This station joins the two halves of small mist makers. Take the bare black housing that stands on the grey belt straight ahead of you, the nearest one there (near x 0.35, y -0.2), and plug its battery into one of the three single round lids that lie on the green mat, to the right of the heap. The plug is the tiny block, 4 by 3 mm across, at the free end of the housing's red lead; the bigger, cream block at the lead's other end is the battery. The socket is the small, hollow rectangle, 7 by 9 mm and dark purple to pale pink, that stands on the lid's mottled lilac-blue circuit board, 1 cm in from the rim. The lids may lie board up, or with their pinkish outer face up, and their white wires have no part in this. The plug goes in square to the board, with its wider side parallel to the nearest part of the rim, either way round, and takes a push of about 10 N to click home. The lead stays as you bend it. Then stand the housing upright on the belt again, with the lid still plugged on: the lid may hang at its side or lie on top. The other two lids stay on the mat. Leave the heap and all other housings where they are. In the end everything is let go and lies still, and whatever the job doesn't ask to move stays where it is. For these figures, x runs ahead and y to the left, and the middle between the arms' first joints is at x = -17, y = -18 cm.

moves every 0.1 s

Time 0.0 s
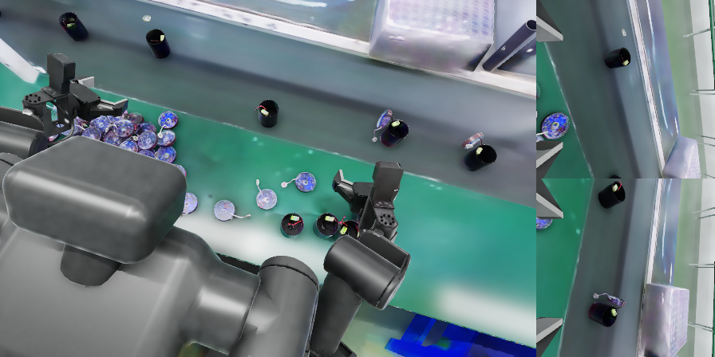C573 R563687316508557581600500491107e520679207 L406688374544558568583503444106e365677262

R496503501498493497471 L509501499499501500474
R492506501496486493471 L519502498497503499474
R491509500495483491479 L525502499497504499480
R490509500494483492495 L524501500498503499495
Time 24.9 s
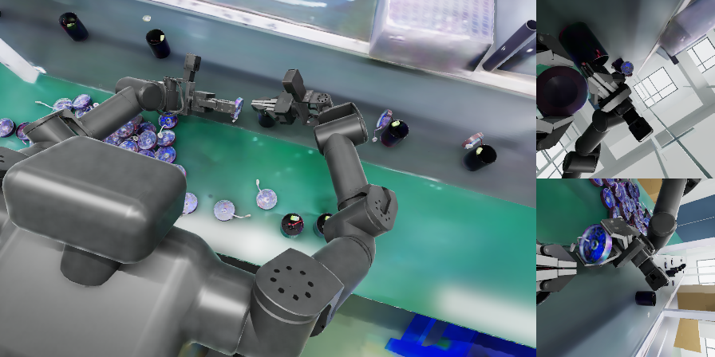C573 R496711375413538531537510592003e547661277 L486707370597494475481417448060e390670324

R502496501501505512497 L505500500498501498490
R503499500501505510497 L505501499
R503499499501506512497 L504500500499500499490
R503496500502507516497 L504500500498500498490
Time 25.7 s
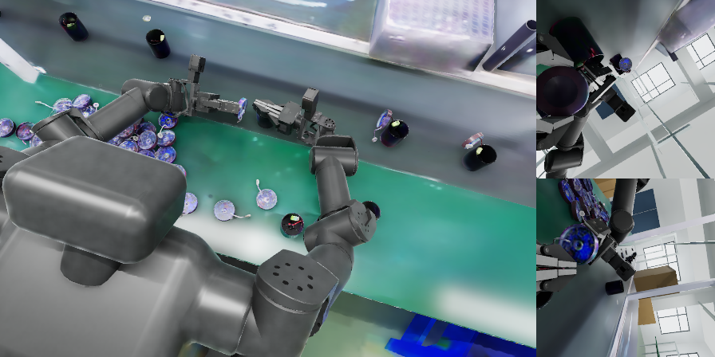C573 R497709374411505545545521587003e539669274 L489707370596490474478416451060e394670325

R502499501
R503499501
R503499501
R501498501
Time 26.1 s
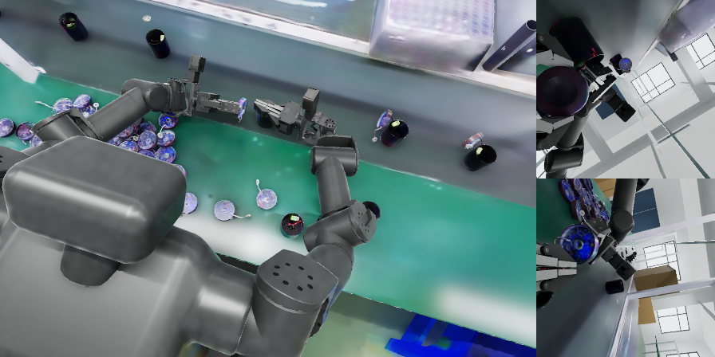C573 R498709375411505545545521587003e539669274 L489707370596490474478416451060e395670325

hold
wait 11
L504500506497502498490
L507500510495504497490
L507499510497502498490
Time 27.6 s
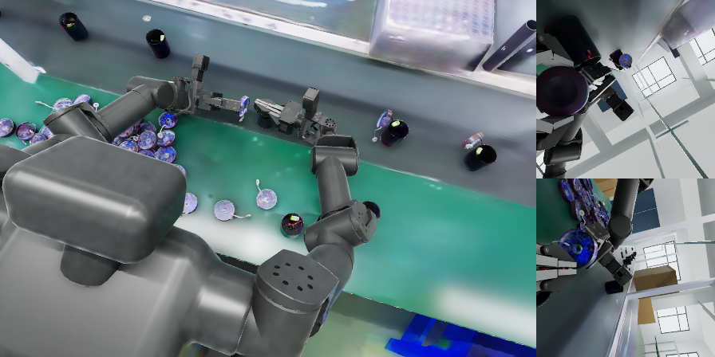C573 R498709375411505545545521587003e539669274 L490707372595486471473415455060e403667328

L506499509497501498490
L505501507495502498490
L506500506496502498490
L505499506
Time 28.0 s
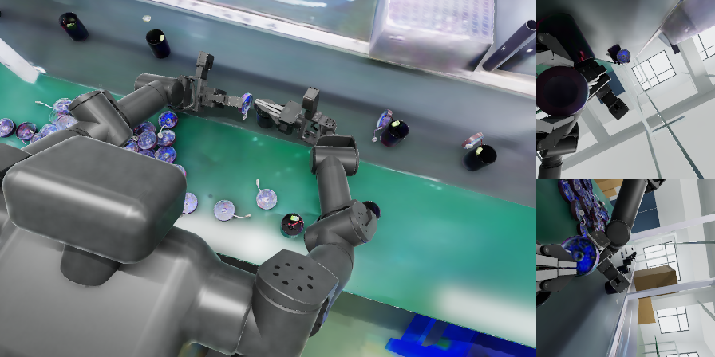C573 R498709375411505545545521587003e539669274 L492707373593481469469414460060e417661332

L506500505
L504500502
L504500500
L503500500
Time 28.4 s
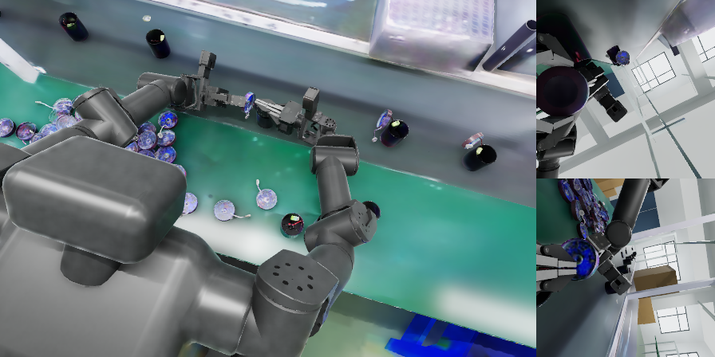C573 R498709375411505545545521587003e539669274 L494707374594482470470413460060e420659333

L503500500
L502501500
L502501500
hold
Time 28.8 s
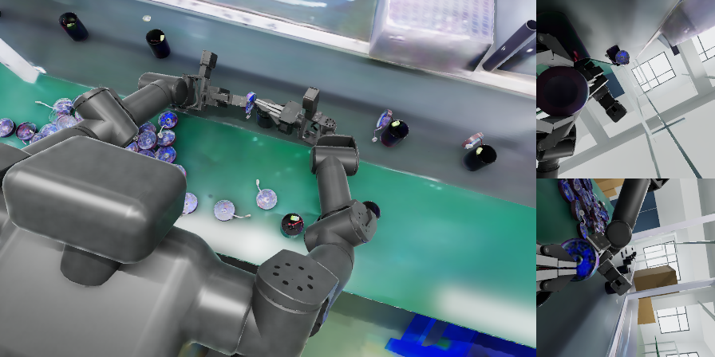C573 R498709375411505545545521587003e539669274 L495706374594482470470414460060e421659333

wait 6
L500500500
L501500499
L503500499
L504500498
L504500498502500499490
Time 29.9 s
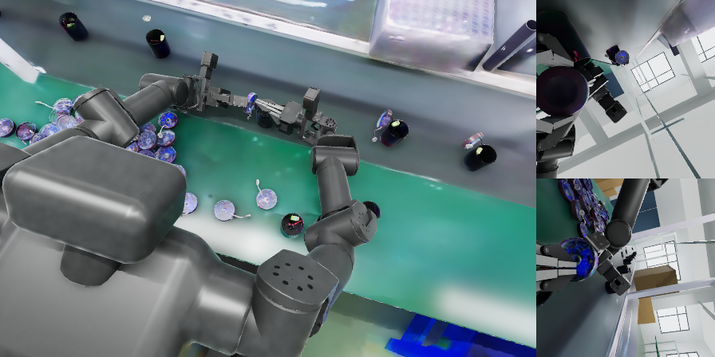C573 R498709375411505546546521586003e539669274 L495707373594481470470414460060e421659332

L505500497504500498490
L505501496504500497490
L505501496504500497490
R498500500 L506500496499501500490
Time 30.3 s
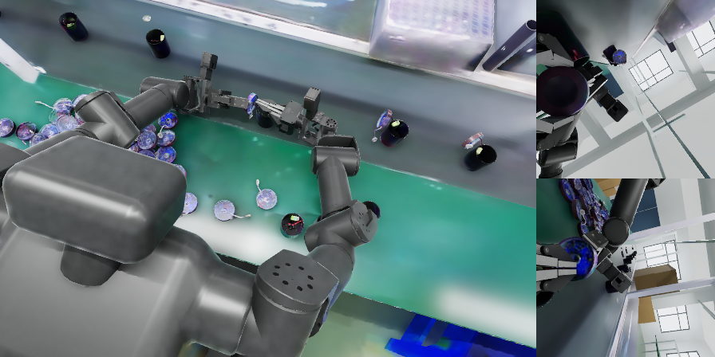C573 R499709375411506546546521586003e539669274 L496707373594481471469416455060e421660332

R497500500 L506499497493502503490
R497499500 L506498498492502505490
R496498501 L506497498492502505490
R497499501 L505498498496501503490e482511497
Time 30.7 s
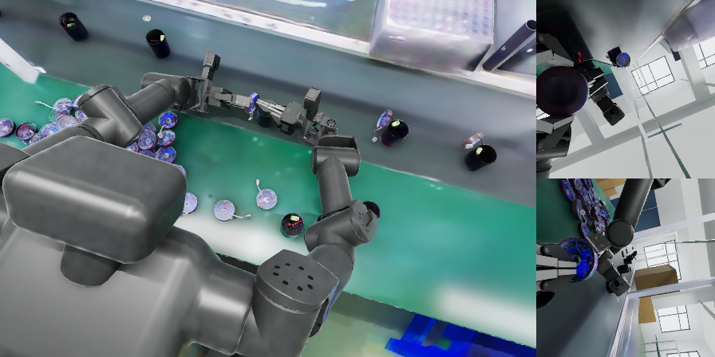C573 R499709375411506546546521586003e539669274 L497707374594482472473410466060e424657333

R497499500 L505499497e476517494
R496501499 L504502493506503500490e471520494
R495501498 L504503492509503498490e471517497
R494502498 L503503492508503499490e469513501
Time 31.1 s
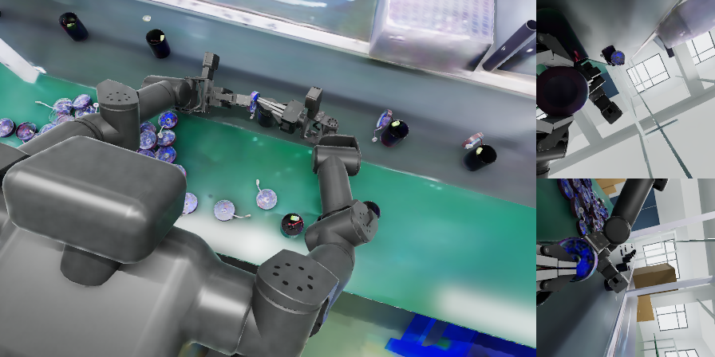C573 R499708376412505547547520586003e539669274 L497706374594480474470413461060e425660330

R494502497 L503504491503504501490e474507504
R495502497 L504503492502504502490e473503508
R494502497 L504502492501504502490e477501508
R495501498 L500500500500500500490
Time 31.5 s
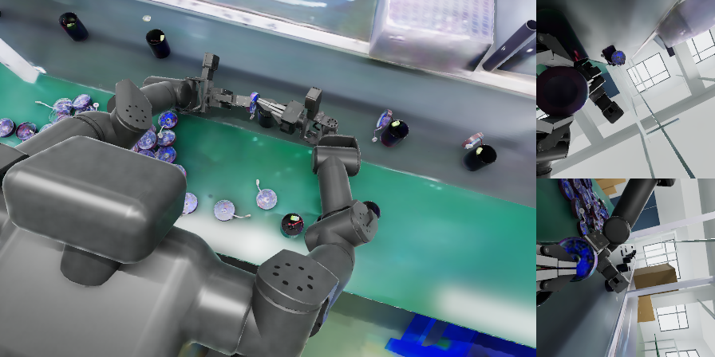C573 R499709375412505547547521586003e539669274 L497706374594480473470413461060e424662329

R495501498 L500500500500500500490
R495500499
R495500499
R495500498
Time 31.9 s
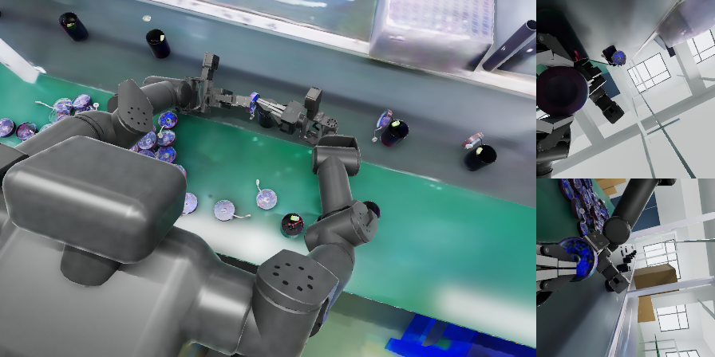C573 R499709375412506546547521586003e539669274 L497707374594480473470413460060e424662329

R495500498
R495501498
R495501498
R495501498
R496500498
R496500498
R495500498
R495501498
R495501498
R494501499498499502498
R493501500497499502498 L502499500
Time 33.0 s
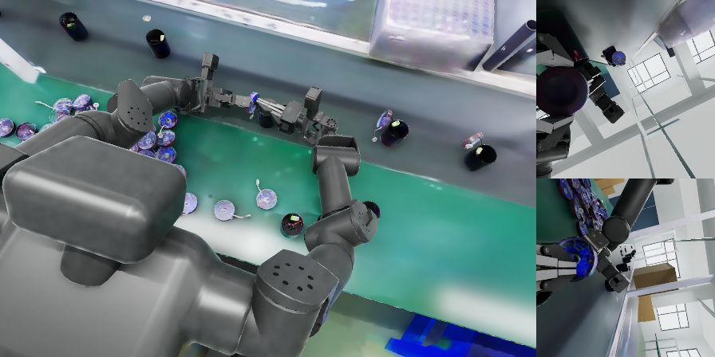C573 R499709375412505547547523586003e539669274 L497707374594480473471413461060e424662329

R493500500497499502498 L502499499
R493500500497499502498 L502498499
R493500499501498500498 L503498498
R493500498505498498498 L504499498
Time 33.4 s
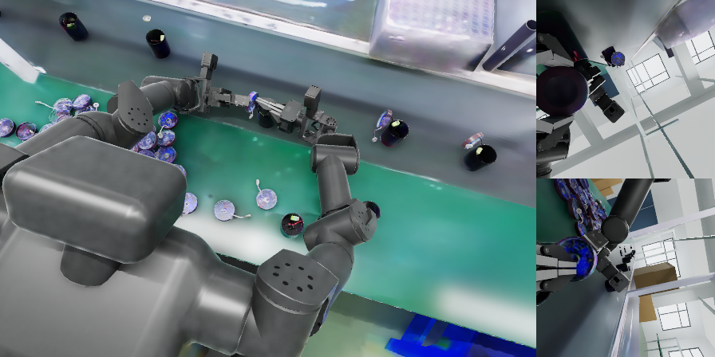C573 R498709376412505547546523586003e539669274 L496707374594480474471413460060e424662328

R493501498506498497498 L504499497
R492500499506498497498 L503498497
R492501499502498499498 L504499497
R492501499498499501498 L504499497e499498502
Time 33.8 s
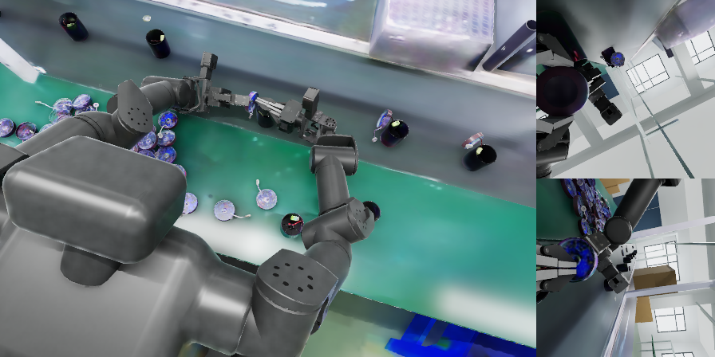C573 R498709376412505547547517587003e538669275 L496707375595481474471413460060e424662328

R492501499496499502498 L504499497
R492500498497499502498 L505498496
R492500498 L505498495
R492500498 L505498495
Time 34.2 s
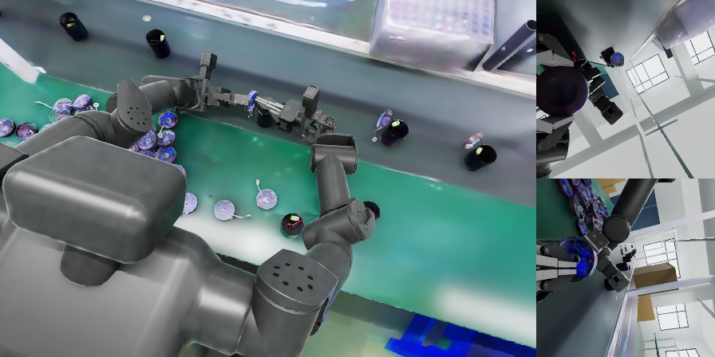C573 R498709377412506547547521586003e538669275 L496707375595481474471413460060e424662329

R493501497 L505499495
R492501497 L505499495
R500500500500500500498 L505499495
L505499495
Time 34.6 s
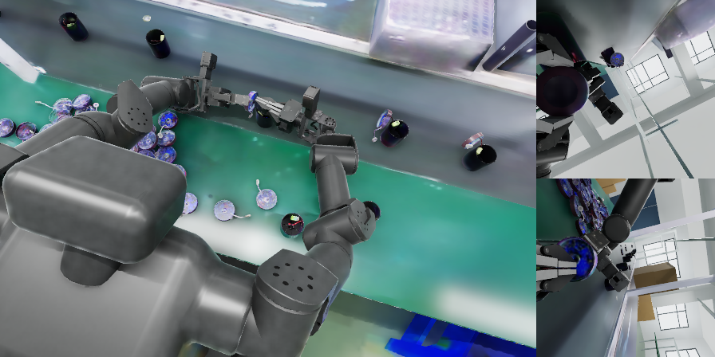C573 R498709376412506547547521586003e538669275 L496707375595481474471413460060e424662328

R500500499 L505499495
L505499495
R500499498 L504498496
R500499498 L503498496
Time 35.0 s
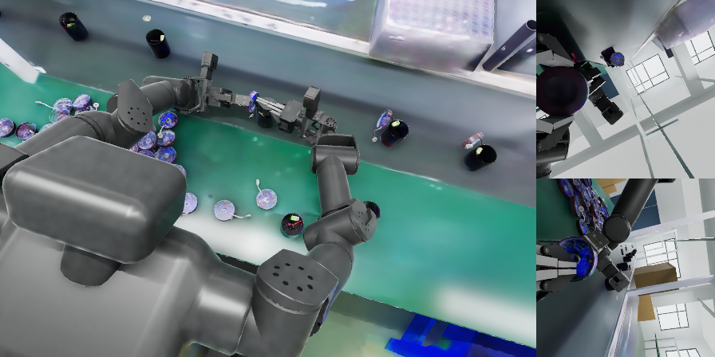C573 R499709376412506547547521586003e539669274 L497707375595480474471413460060e424662329

L503499497
L503499497
L502499497
L502499497
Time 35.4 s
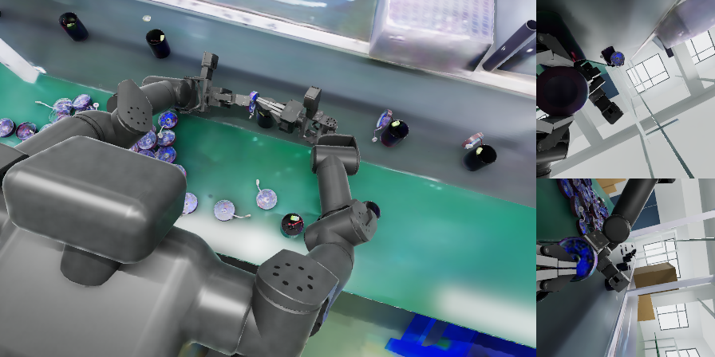C573 R499709376412506547547521586003e539669274 L497706374595480474471413460060e424662329

L502499497
L502499497
L502500497
L502500497
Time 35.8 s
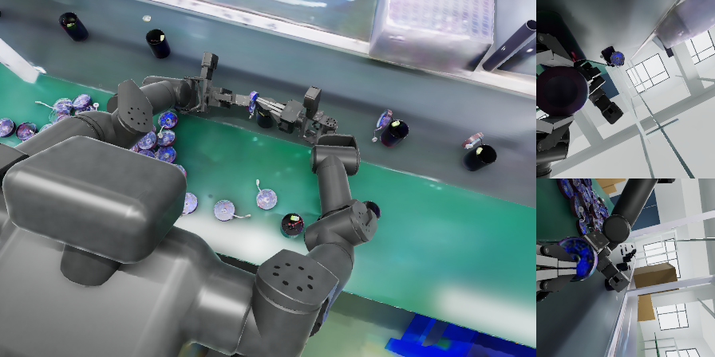C573 R499709376412506547547521586003e539669274 L497706374594480474471413460060e424662329

L502499497
L502499497
L502499497
L502499497
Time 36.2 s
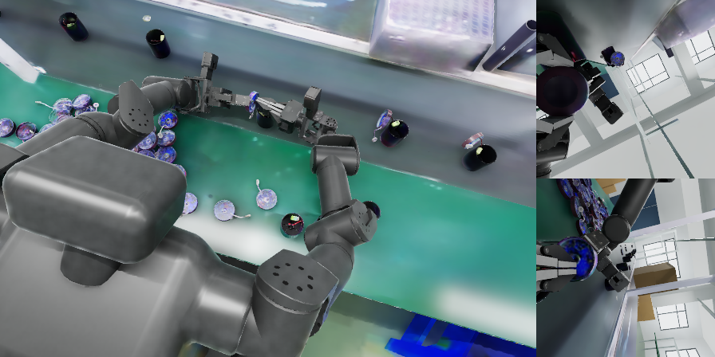C573 R499709376412506547547521586003e539669274 L497706374595480474471413460060e424662328

L502500497e498498502
L502500497e498498503
L502499497
L502499498
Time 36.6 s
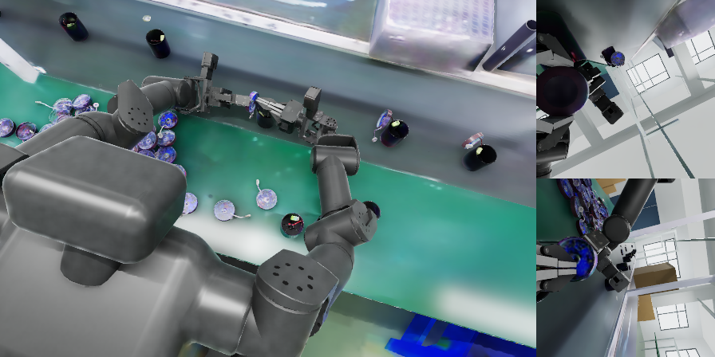C573 R499709376412506547547521586003e539669274 L497706374594480474471413460060e424662328

L502499498e499499502
L503499497
L502499497
L502499498
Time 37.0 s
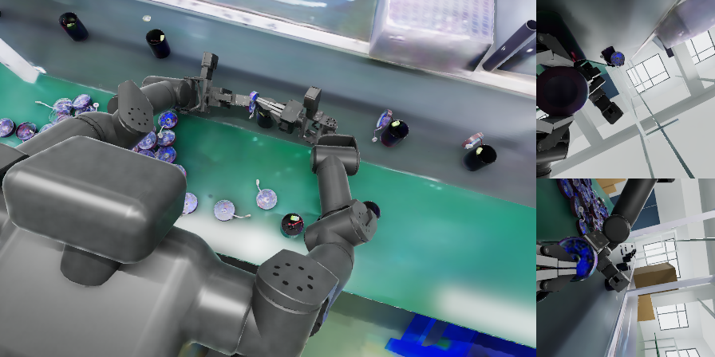C573 R499709376412506547547521586003e539669274 L497706374595480474471413460060e424662328

L502500498e498499502
L502499497
L502499497
L502500497e500499501
